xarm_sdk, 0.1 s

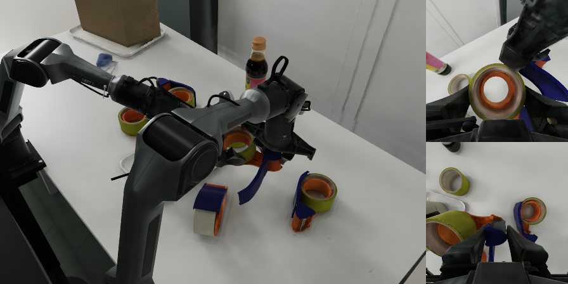R 433 -224 142, 24 16 -96, 32 -95 -8, 40. L 392 -135 136, 68 -29 -68, -52 -84 -17, 90. Camera -74 -582 749, 48 54 -69, 75 -66 0
right.set_servo_cartesian([432.9, -224.0, 142.1, -175.1, -15.9, 17.1])
right.set_gripper_position(341)
left.set_servo_cartesian([391.8, -135.4, 136.1, -166.0, -45.8, -42.0])
left.set_gripper_position(766)

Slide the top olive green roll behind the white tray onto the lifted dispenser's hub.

right.set_servo_cartesian([432.8, -224.0, 142.1, -175.2, -15.9, 17.2])
right.set_gripper_position(0)
left.set_servo_cartesian([393.8, -135.3, 127.9, -164.4, -42.8, -42.6])
left.set_gripper_position(415)
